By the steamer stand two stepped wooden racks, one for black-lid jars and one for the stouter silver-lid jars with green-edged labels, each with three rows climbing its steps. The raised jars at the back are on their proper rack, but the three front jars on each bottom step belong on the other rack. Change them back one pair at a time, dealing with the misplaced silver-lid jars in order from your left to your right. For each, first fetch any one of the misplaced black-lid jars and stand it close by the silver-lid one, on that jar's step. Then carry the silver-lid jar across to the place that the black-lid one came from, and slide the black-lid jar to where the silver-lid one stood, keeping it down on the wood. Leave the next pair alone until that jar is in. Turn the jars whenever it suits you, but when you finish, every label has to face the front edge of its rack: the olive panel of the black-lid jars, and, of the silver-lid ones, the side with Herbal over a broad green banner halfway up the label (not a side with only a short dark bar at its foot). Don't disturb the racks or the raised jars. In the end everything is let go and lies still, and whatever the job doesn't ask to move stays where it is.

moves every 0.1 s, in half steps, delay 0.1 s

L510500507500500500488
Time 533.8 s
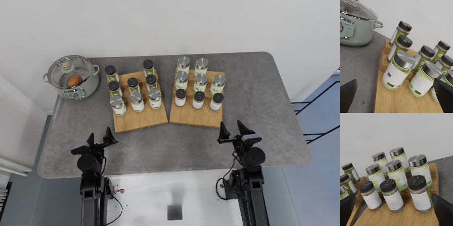C563 R569691336476502597592533522089 L426698329493517598589456514088

L521502513500500500488
L542502531496504502494
L559500546494508504500
L577494557491522510500
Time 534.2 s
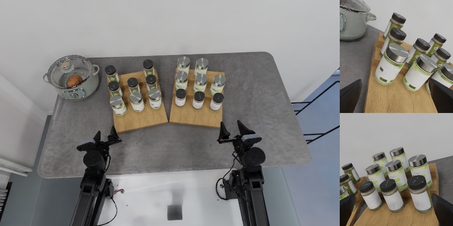C563 R569691336476502597592533522089 L436701334500523597590458510077

L584488563489534513500
L592490564487546519500
L599496560485552521500
L597498558485554523500
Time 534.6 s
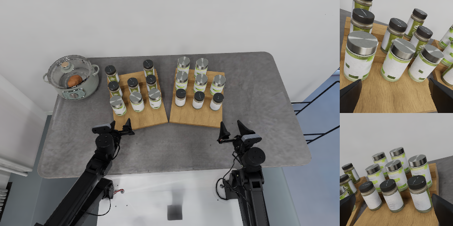C563 R569691336476502597592533522089 L452701346521535591594468491077

L597500558487556523500
L595502556488556525500
L595506552488556527500
L593508550488556527500
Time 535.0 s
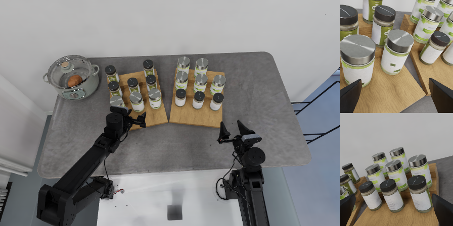C563 R569691336476502597592533522089 L471702358544548576590479461077

L591512549488556529500
L589514547490556529500
L588514545492556530500
L586516543494556530500
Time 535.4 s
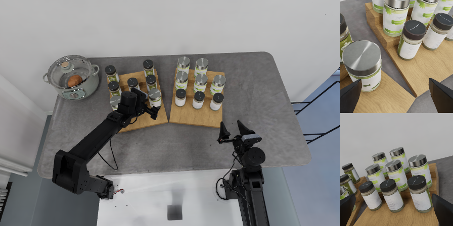C563 R569691336476502597592533522089 L486702367556560557576489436077

L584516543494556528500
L582518541494550526500
L580520539497546522500
L566520534497532516500
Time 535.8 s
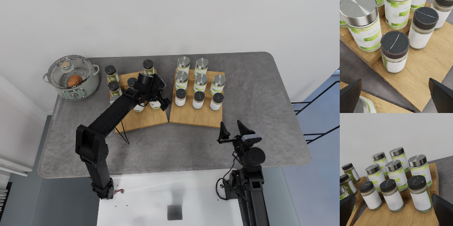C563 R569691336476502597592533522089 L504703379561571536551500414077

L556520527495520510500
L539516518496510506500
L525514512496504504500
L510514505
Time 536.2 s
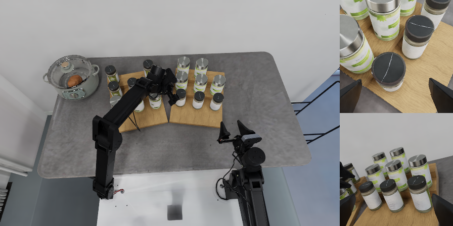C563 R569691336476502597592533522089 L513704383561573530543501410077

L502514504
L500514502
L500514502
L500514502
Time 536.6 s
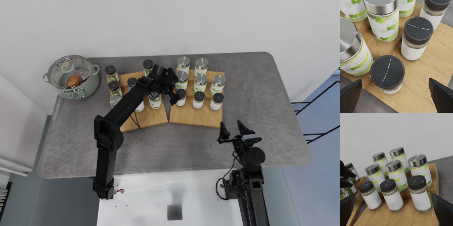C563 R569691336476502597592533522089 L514704383561574529543501410077

L500514502
L500512502
L500506502
hold
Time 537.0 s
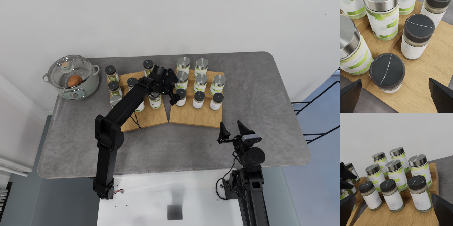C563 R569691336476502597592533522089 L514705383560574528543500410077

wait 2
L508504508
L517506519
L527522526
L531536526
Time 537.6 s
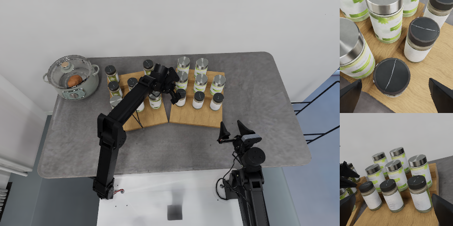C563 R569691336476502597592533522089 L516707387560574529543501410077

L523546517
L514546509
L506532506
L504526504
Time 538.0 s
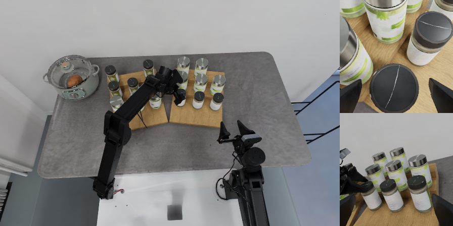C563 R569691336476502597592533522089 L519715389560575528543500409077

L502512502
hold
L502496502502500498460
L502496502502500498460
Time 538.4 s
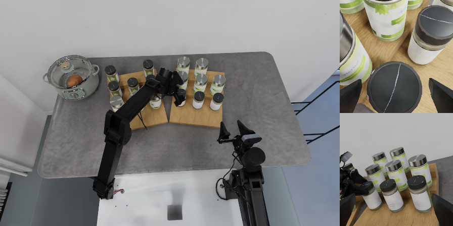C563 R569691336476502597592533522089 L520717389560575528543500410064

L502494500500500500460
L500492500500500500460
L502482500500500498460
L504470500502500498460
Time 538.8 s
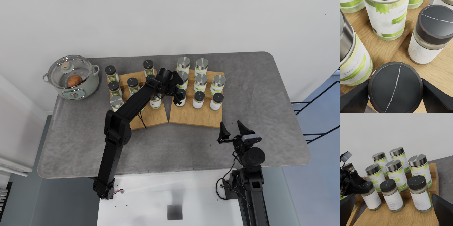C563 R569691336476502597592533522089 L519717389559575528543500410056

L504466502
L504466500
L504478500
L502488500
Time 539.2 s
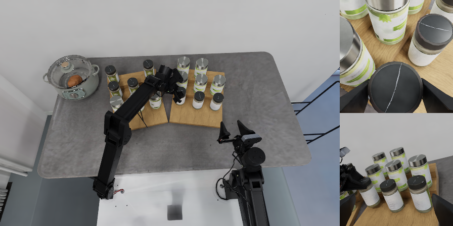C563 R569691336476502597592533522089 L519712389559575529543500410056

L504492500
L504492500
L504492502
L504492502
L506492500
L504494500
L504494502
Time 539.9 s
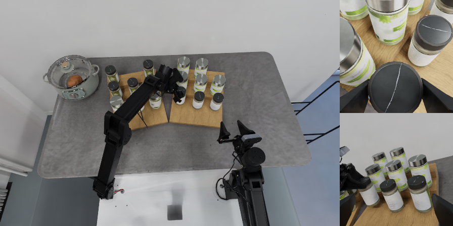C563 R569691336476502597592533522089 L519712389559575529543500410056

L502496500
hold
hold
hold
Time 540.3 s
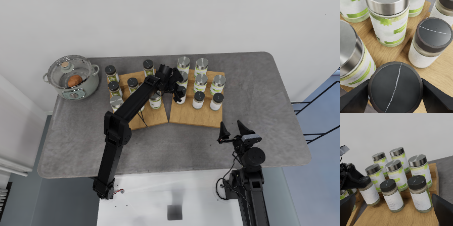C563 R569691336476502597592533522089 L519711389560575529543500410056

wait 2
L490498491
L481498483500498500490
L464492470500480498490
L450484467502464498490
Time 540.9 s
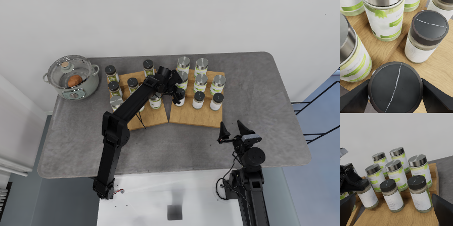C563 R569691336476502597592533522089 L516713384559575529545498411056

L440482468504444498490
L436486470504432498490
L432490468504426498490
L428492470504424500490
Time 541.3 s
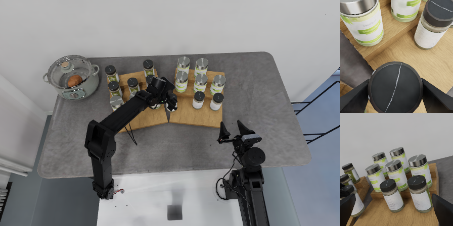C563 R569691336476502597592533522089 L504711376544575548575499434056

L421492473504422500490
L415492473504422500490
L409492477504420500490
L405494478502420500490
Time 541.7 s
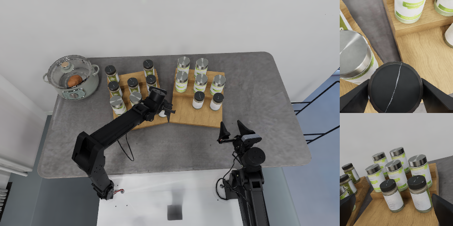C563 R569691336476502597592533522089 L491710369519575563596499473056

L399496478502420502490
L395496478502420504490
L393494478502420504490
L393494478504420506490
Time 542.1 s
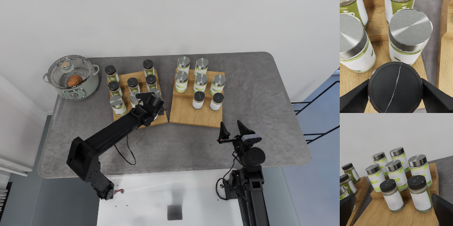C563 R569691336476502597592533522089 L475711364489577563598498520056

L391490480504420506490
L391490480504420508490
L391494476501422510490
L393492474501424510490
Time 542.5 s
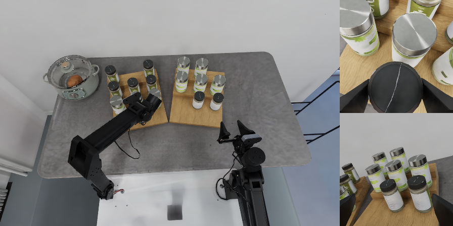C563 R569691336476502597592533522089 L458711361462577550578498563056

L393490474501434512490
L395488474501444512490
L405490476501466514490
L413494481501484514490
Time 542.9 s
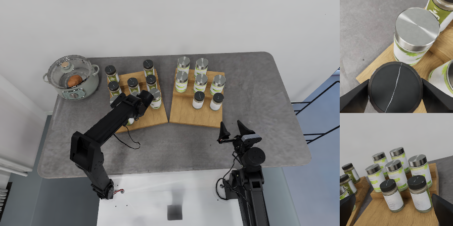C563 R569691336476502597592533522089 L442711357447578533551498586056

L429496486503496514490
L438494490503500512490
L456502493501502512490
L466508496499500512490
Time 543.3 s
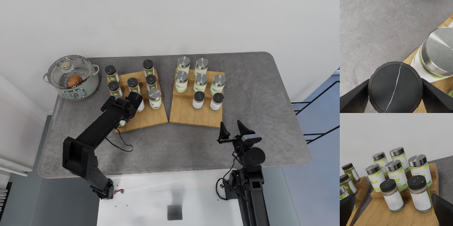C563 R569691336476502597592533522089 L433713355446577533549497587056

L478512497499500512490
L482512497499500512490
L484508497499500512490
L484504497499500512490
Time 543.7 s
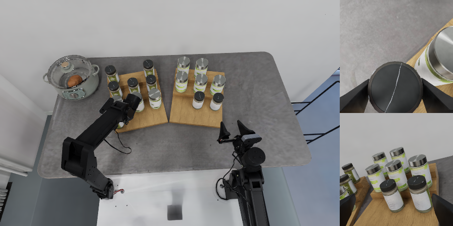C563 R569691336476502597592533522089 L432716355446577533550497587056

L490498497499500512527
L496498496497500512527
L494498496497498510522
L488496493497498510500
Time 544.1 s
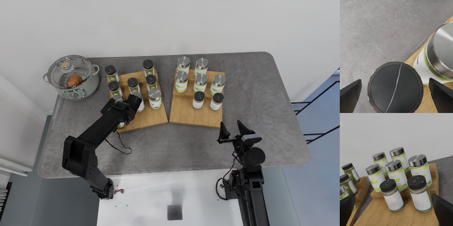C563 R569691336476502597592533522089 L433717355446577534550497586081

L484494493497498512500
L484494493497498512500
L484494493497498512500
L484494493497500510500
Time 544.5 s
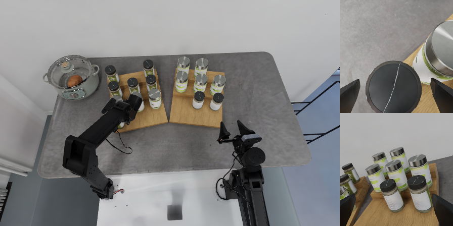C563 R569691336476502597592533522089 L433717355445576534550497587081

L488496495498500508500
L492498498
L494498498
hold
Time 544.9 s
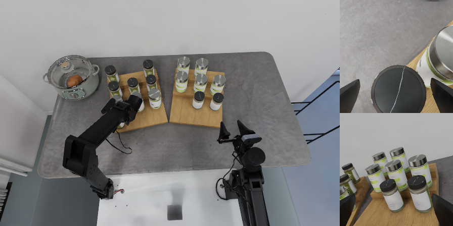C563 R569691336476502597592533522089 L432717355442575533550500587081

hold
hold
hold
L502490500
L502480500
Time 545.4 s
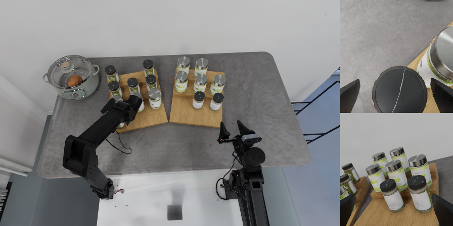C563 R569691336476502597592533522089 L431716355442574533550500587081

L506462500
L510450497500502498500
L512452503500506496500
L516464509498510496500
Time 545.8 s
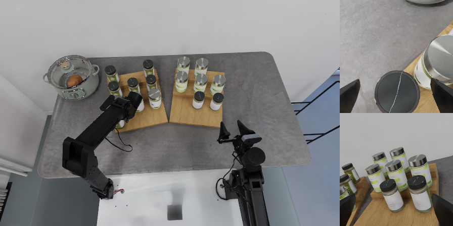C563 R569691336476502597592533522089 L433708355442574534551500586081

L516478533496516494500
L517486553494520492500
L512494561495520490500
L513500559495520490500
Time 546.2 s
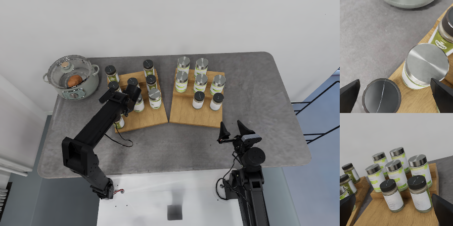C563 R569691336476502597592533522089 L434704363448577537559501581081

L509502545496514494500
L510502531498508496500
L509500515
L508502506
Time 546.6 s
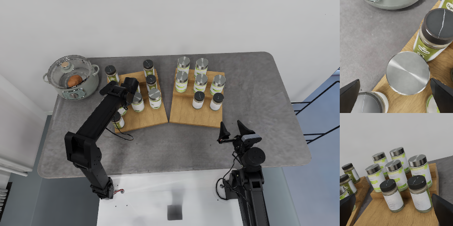C563 R569691336476502597592533522089 L435704369451578539563501577081

L506502502
L506502502
L506502502
L506502502
L504502504
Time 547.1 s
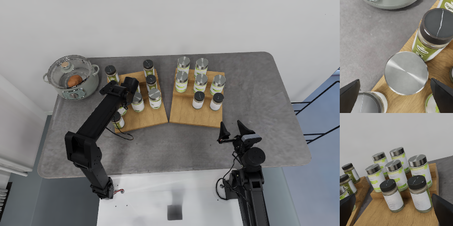C563 R569691336476502597592533522089 L435704369452579539564501577081

L504500504
hold
hold
hold
